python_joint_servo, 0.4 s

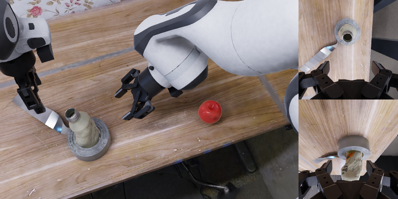R joints -1 10 16 -138 72 137 0, 465 -10 138, 2 71 -70, -100 1 -3, 68. L joints -10 -4 3 -123 -3 110 40, 478 185 285, -17 -3 -99, -99 0 17, 85. Camera 53 57 891, 47 -17 -87, -34 -94 0
right.servo_j([-0.014, 0.177, 0.278, -2.411, 1.248, 2.388, -0.005])
right.gripper.move(0.068)
left.servo_j([-0.171, -0.069, 0.056, -2.148, -0.047, 1.917, 0.692])
left.gripper.move(0.085)

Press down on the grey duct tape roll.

right.servo_j([-0.059, 0.025, 0.233, -2.490, 1.138, 2.274, 0.075])
right.gripper.move(0.085)
left.servo_j([-0.161, -0.093, 0.063, -2.153, -0.019, 1.882, 0.698])
